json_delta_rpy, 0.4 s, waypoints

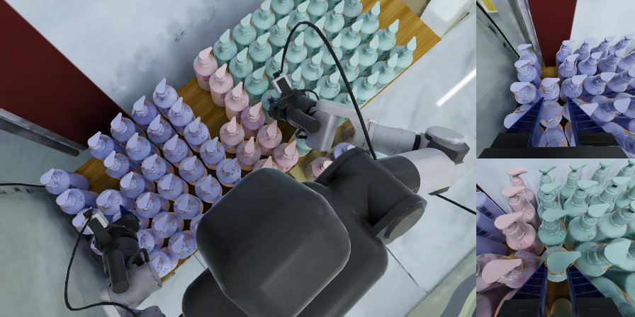R 315 -366 187, 68 -11 -72, -16 -99 0, 33. L 372 230 259, 76 -13 -64, -16 -99 0, 50. Camera 119 -17 1230, 12 -12 -99, -69 -72 0

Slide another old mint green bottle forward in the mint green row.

{"right": {"position": {"x": 0.0, "y": 0.0, "z": 10.0}, "rotation": {"roll": -0.1, "pitch": -0.5, "yaw": -0.3}, "grip": 0.00}, "left": {"position": {"x": -0.1, "y": 0.0, "z": -0.1}}}
